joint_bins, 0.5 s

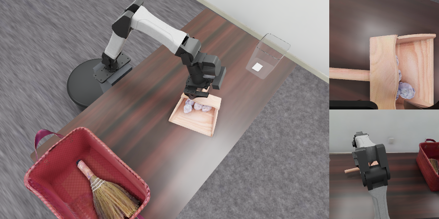R joints 16 116 100 -53 -2 -4, 417 119 93, 33 13 -94, 34 -94 -1, 74. Camera 676 -361 959, -30 34 -89, 74 67 1

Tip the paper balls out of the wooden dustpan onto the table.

127 134 112 149 127 126 254
